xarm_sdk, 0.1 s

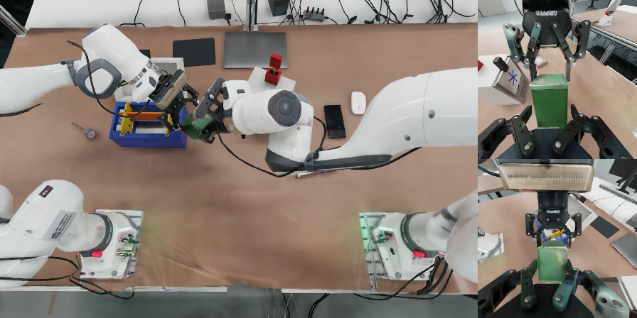R 322 145 270, 31 55 -78, 88 -48 0, 65. L 349 195 230, -31 -57 -76, -87 49 -1, 84. Camera -16 32 933, 31 2 -95, 0 -100 -2
right.set_servo_cartesian([322.3, 145.1, 269.7, 179.7, -39.0, 61.3])
right.set_gripper_position(648)
left.set_servo_cartesian([348.9, 195.0, 229.8, -179.4, -40.1, -119.4])
left.set_gripper_position(843)

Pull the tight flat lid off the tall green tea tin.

right.set_servo_cartesian([322.3, 145.1, 269.7, 179.8, -39.0, 61.2])
right.set_gripper_position(239)
left.set_servo_cartesian([346.4, 190.8, 218.8, -179.6, -39.5, -119.1])
left.set_gripper_position(850)
